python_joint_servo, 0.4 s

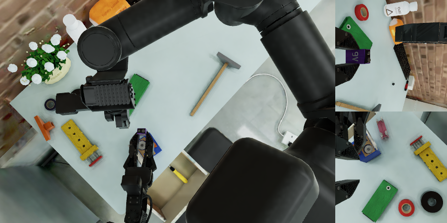R joints -104 -16 104 -86 -162 65 -58, 373 20 246, -2 4 -100, 73 -68 -4, 37. L joints 12 63 -44 -136 34 5 13, 298 33 166, 62 -71 -34, -73 -68 7, 26. Camera 199 22 998, 11 -12 -99, -73 -69 0
right.servo_j([-1.808, -0.279, 1.807, -1.499, -2.835, 1.139, -1.007])
right.gripper.move(0.037)
left.servo_j([0.209, 1.101, -0.767, -2.367, 0.595, 0.086, 0.223])
left.gripper.move(0.026)

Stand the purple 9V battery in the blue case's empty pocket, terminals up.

left.servo_j([0.132, 1.016, -0.758, -2.334, 0.589, 0.157, 0.239])
left.gripper.move(0.000)
